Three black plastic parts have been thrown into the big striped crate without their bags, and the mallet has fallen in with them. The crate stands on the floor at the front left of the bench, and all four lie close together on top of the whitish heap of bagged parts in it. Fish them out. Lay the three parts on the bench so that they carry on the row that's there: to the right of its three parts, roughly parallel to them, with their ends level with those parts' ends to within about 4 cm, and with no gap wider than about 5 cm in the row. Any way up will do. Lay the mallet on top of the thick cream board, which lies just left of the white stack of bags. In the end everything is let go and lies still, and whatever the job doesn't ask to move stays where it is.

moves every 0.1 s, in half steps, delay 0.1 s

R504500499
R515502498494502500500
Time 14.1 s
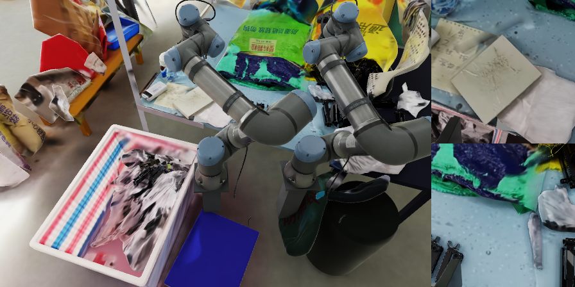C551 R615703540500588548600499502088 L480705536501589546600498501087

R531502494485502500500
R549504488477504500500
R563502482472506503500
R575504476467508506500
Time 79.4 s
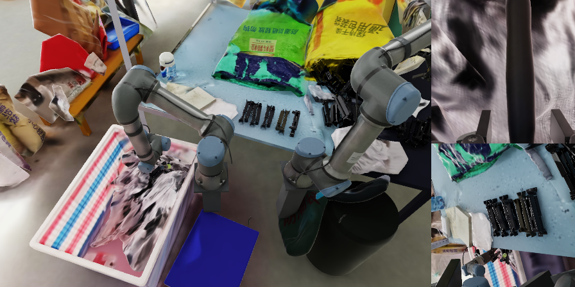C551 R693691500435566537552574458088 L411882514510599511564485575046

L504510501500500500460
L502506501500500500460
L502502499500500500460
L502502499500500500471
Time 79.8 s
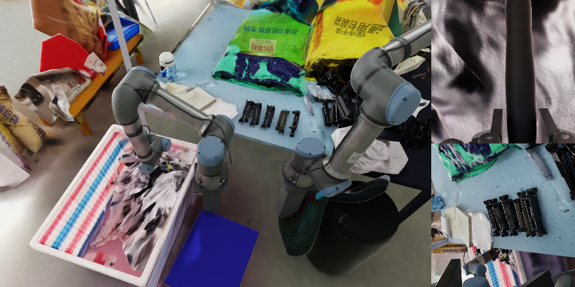C551 R693691500435566537552574458088 L411883514510599511564485575025

L502502499500500500478
L502502499500500500478
L502502499500500500478
hold
hold
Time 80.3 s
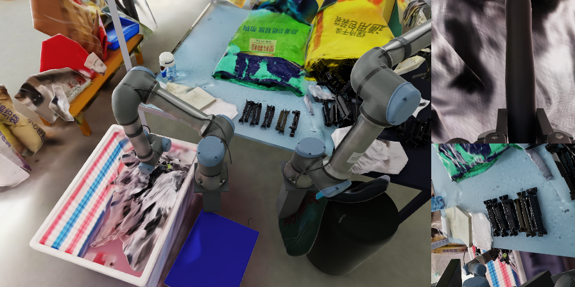C551 R693691500435566537552574458088 L411883514510599511564485575022

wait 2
L501490496
L498478493
L497468489
L492466492
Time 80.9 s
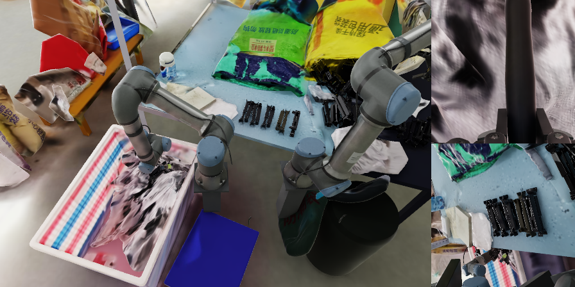C551 R693691500435566537552574458088 L411880513510599511564485575022

L494466490
L494464492
L494464490
L494472492
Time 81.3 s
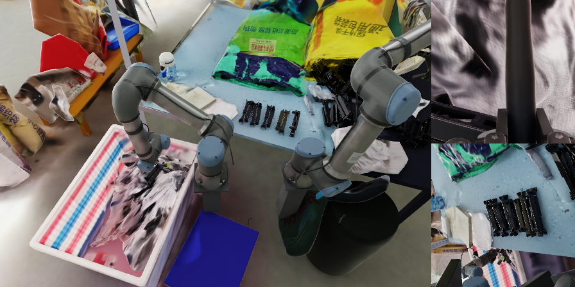C551 R693691500435566537552574458088 L411875512510599511564485575022

L495484495
L498494499
hold
hold
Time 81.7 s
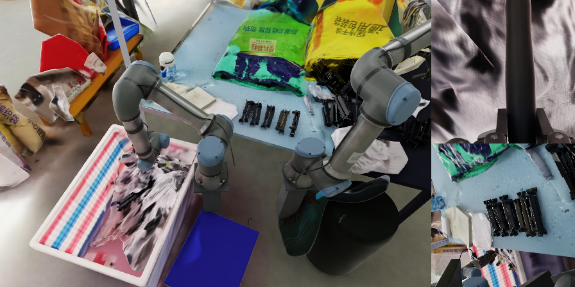C551 R693691500435566537552574458088 L411872511510599511564485575022

hold
hold
hold
hold
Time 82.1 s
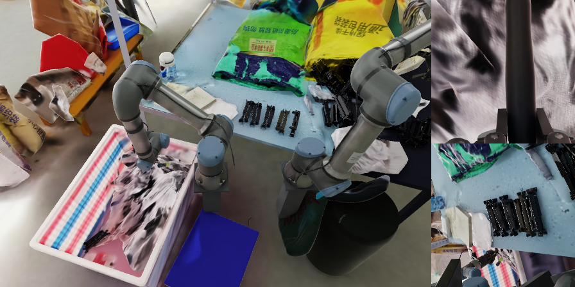C551 R693691500435566537552574458088 L410872511510599511564485575022

hold
hold
L496494499
L490480497500502500490
L483456495501506498490
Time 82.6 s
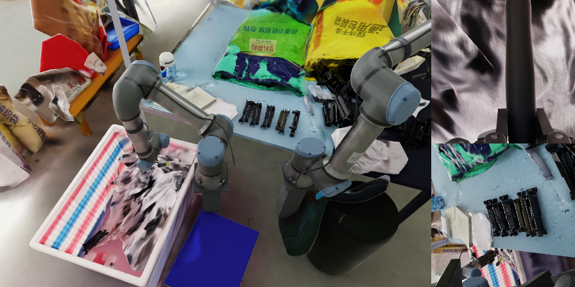C551 R693691500435566537552574458088 L410871511510599511564485575022

L476432489501510498490
L471408486501512498490
L472390482501514498490
L475372477499516498490
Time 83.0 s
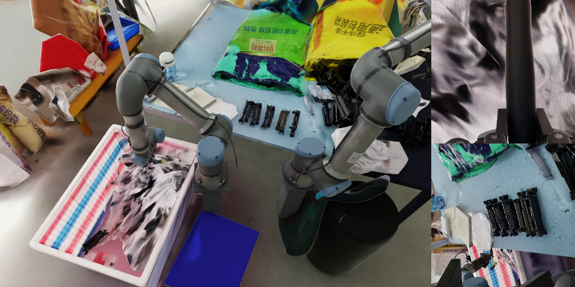C551 R693691500435566537552574458088 L405856509512599510569484570022

L483358471499516496490
L495344465499518496490
L508338461501520496490
L523334459501520496490
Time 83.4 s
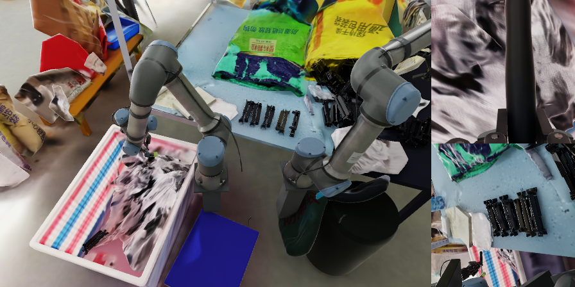C551 R693691500435566537552574458088 L404829503516598508576482562022

L539338454503520497490
L554342454503520497490
L568352454503520497490
L577362458502520494490
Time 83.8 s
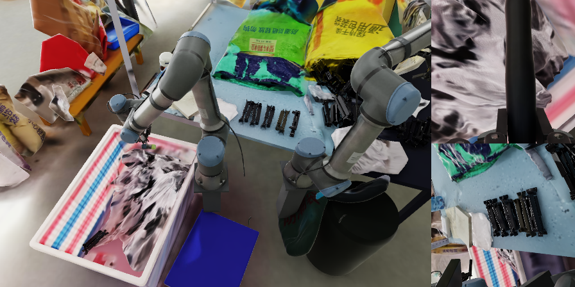C551 R693691500435566537552574458088 L412804496519598508582480553022

L585378460502518494490
L586394465503518497490
L583410468503514497490
L578428473503514497490
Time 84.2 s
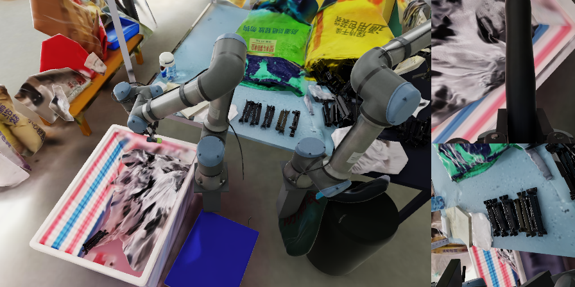C551 R693691500435566537552574458088 L427782490523597507587477543022

L566444478503510497490
L550460484502508499490
L529476491
L513490497
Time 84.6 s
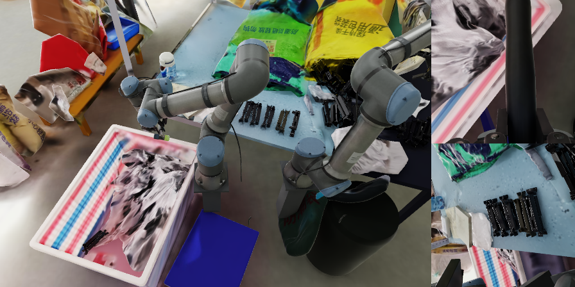C551 R693691500435566537552574458088 L439772486525597507589474537022

hold
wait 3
L499500512502506499490
L498498547509518496490
L499496603519538493490
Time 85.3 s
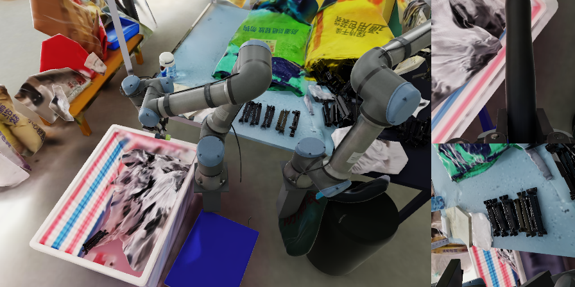C551 R693691500435566537552574458088 L439772488526596507590473533022

L507498659527554491490
L529502702535568486490
L559510731538576481490
L595516742539578477490
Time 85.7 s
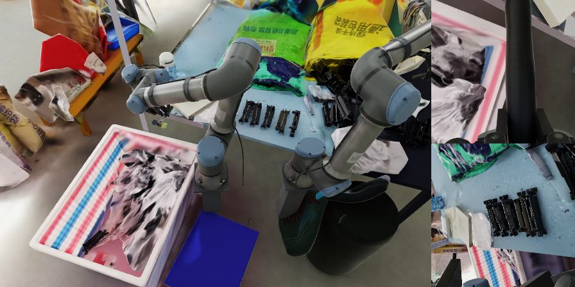C551 R693691500435566537552574458088 L444772521538592513592463491022

L627526739537576477490
L652532716533570476490
L655534682528562479490
L636530635522546481490
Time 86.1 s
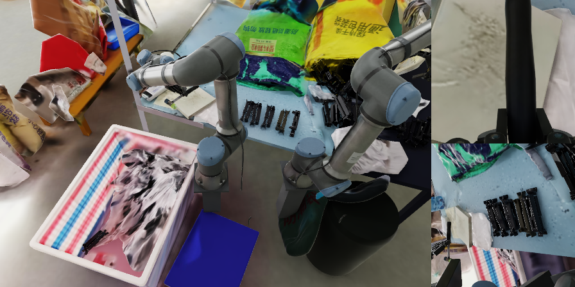C551 R693691500435566537552574458088 L468777560557582510571458444022

L594522583514528487490
L544510537506512493490
L512502509
hold
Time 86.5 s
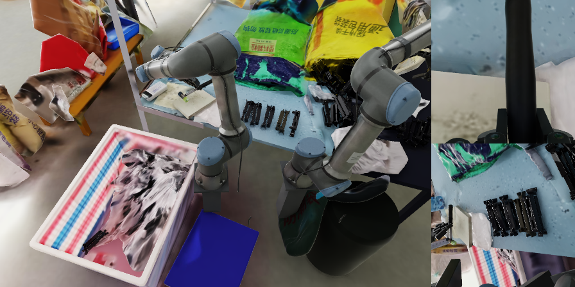C551 R693691500435566537552574458088 L480780570562578508561457434022

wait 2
L499508502502500499490
L500516500505498497490
L500528500
L500532500
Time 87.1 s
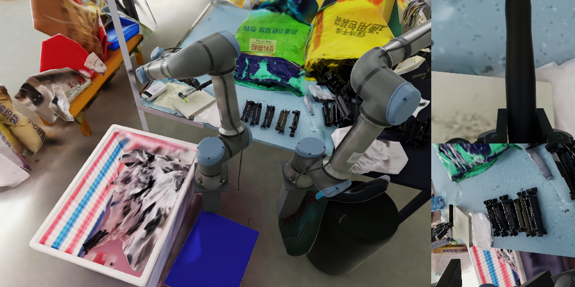C551 R693691500435566537552574458088 L480782570563577510562458433022

L500536500
L500536500
L500534500
L500524500
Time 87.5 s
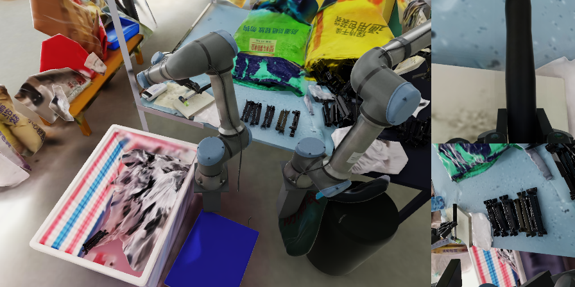C551 R693691500435566537552574458088 L480787570563577510562458433022

L500518500
L500514500
L500512500498500499517
L501506498498500499517
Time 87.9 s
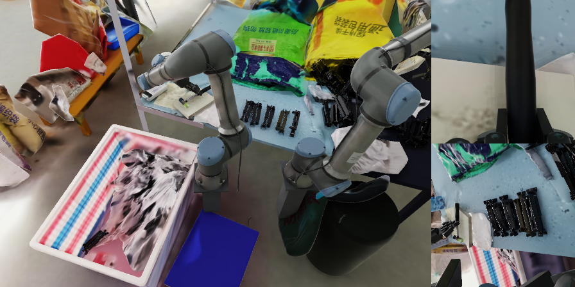C551 R693691500435566537552574458088 L480790571563577510562458433022

L500502500500500500517
L500500500500500500511
hold
hold
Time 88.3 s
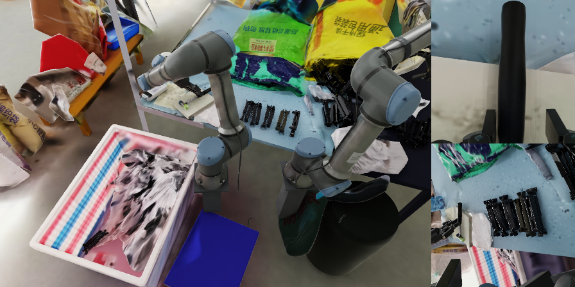C551 R693691500435566537552574458088 L480791570563577510561458433039

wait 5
L496490499
L492478498
L490468499
L490468499
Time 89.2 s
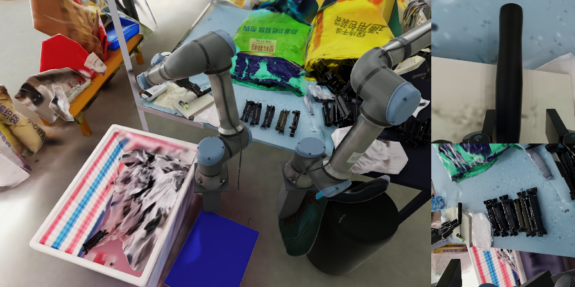C551 R693691500435566537552574458088 L479788570563577509561458434039

L490468499
L488468499
L488468499
L490474497
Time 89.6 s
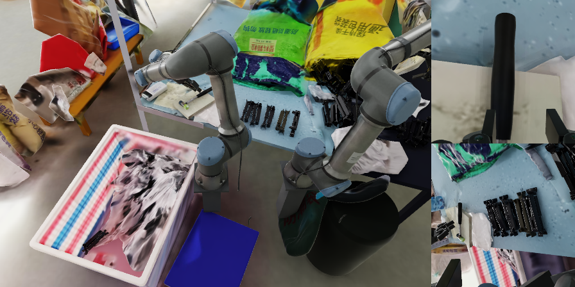C551 R693691500435566537552574458088 L477782570563577509561458434039

L494484498
L498494499
hold
hold
